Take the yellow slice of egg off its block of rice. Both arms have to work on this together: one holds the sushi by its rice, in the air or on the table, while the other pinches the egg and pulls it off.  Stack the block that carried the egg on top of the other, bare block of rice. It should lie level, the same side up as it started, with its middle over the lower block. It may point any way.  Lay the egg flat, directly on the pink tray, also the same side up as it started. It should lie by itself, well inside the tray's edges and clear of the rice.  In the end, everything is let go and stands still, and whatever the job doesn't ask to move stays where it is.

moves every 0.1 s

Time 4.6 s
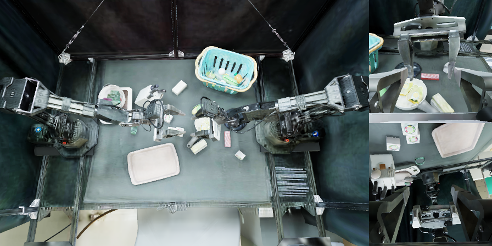C572 R508711314414551495495483402065 L504702314598522500499505600065

R501501500502499499500 L500501499
R503503500503499499500 L500503498
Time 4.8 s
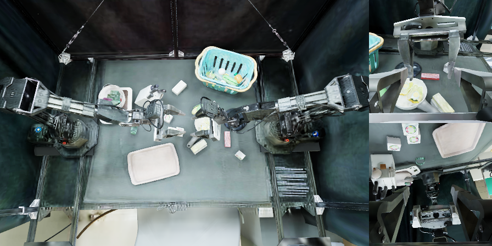C572 R508712315415552496495484401065 L504702314597522500499505600065

R506506498508497497500 L499506495499499501500
R510509496512496495500 L499509492499498501500
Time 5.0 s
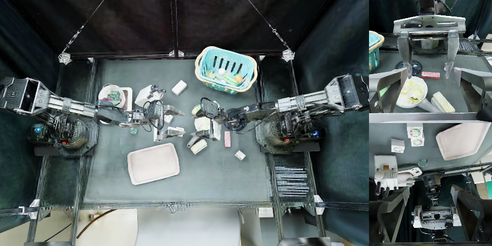C572 R509714316416554498495489401065 L504703314597523501497505600065

R513512494515493492500 L498511489499497502495
R515512493516491490500 L498513488499497502495
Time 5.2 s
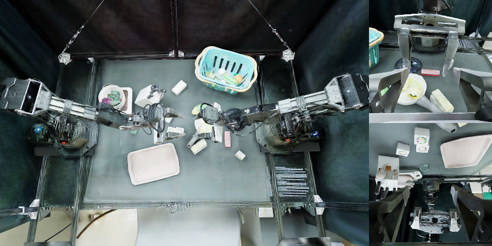C572 R512717315419559501500502400065 L504706312597525503496505600063

R516512494513490488493 L498514487499496503494
R517512493509491488493 L498514488499496503500
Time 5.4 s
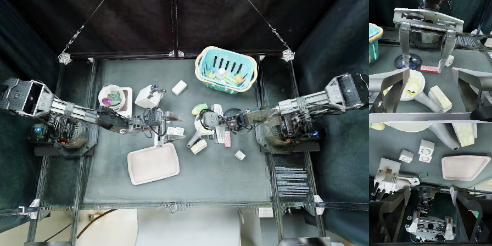C572 R515720315425566502508512401061 L504708310596527505493505600059

R515511491507491488494 L498514487499496503495
R514509490507489488500 L498513489499495503500
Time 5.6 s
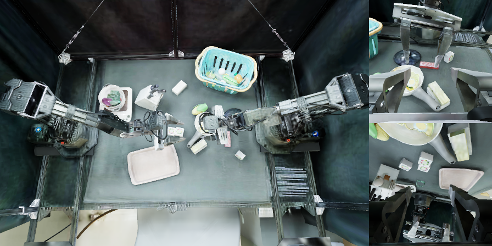C572 R519724315431572502515517403058 L503711308595529508491505599056

R513508490505487487500 L498513489500495504495
R511508491503486487500 L498513489500495504500
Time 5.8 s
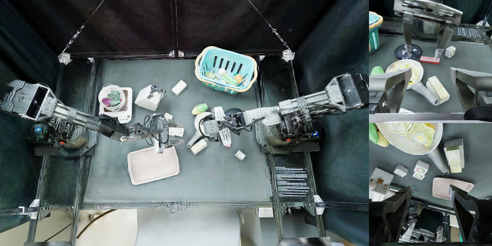C572 R522727313438578499526520406057 L502715307594532511487503599054

R511509492499486488495 L499511488500495504500
R511510494497487488495 L500510488500495504500
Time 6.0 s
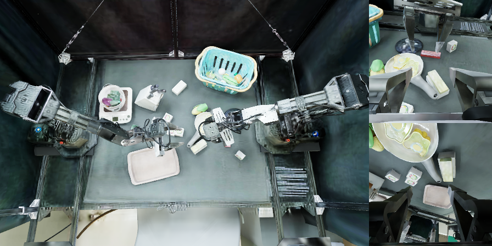C572 R525730312445584494538518409054 L502718305592536514484502599053

R510510495494488490494 L501509487500496504495
R509511494492487491500 L501509488499495504495
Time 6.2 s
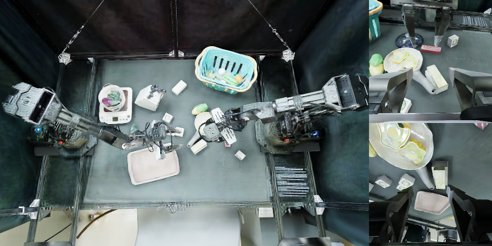C572 R528733311453587487547513413051 L501721303591539516482501598050

R506516492490488493500 L501509488499495504494
R502520491488489495500 L501508487500495504500
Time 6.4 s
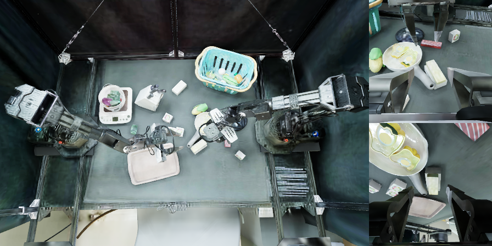C572 R530736310459589479555506417050 L501723301589542519479500598046

R494522489491494498500 L502506488500496504500
R490524489494499499500 L502504490500497503500
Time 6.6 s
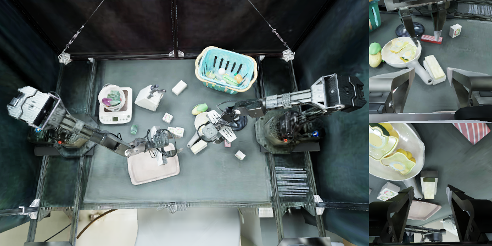C572 R529741309461588473558501418050 L501726300587545522477498597045

R490519491 L502501493
R493514492 L503498495499498500500
